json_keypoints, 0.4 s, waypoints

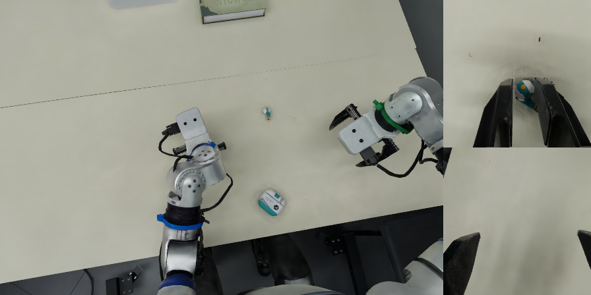R 273 -227 115, -12 32 -94, 94 34 0, 81. L 376 71 26, 58 12 -80, 18 -98 -1, 15. Camera 157 56 747, 25 -6 -97, -20 -98 0
{"right": {"points": [287.4, -265.9, 227.2, 225.3, -244.3, 114.8, 320.6, -210.2, 114.3]}, "left": {"points": [306.0, 57.1, 122.3, 379.2, 54.0, 25.6, 372.8, 88.9, 26.1]}}

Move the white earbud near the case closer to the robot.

{"right": {"points": [287.3, -265.8, 227.0, 225.1, -244.3, 114.6, 320.4, -210.3, 114.0]}, "left": {"points": [331.2, 39.0, 169.2, 428.7, 1.1, 108.5, 433.6, 30.6, 105.5]}}
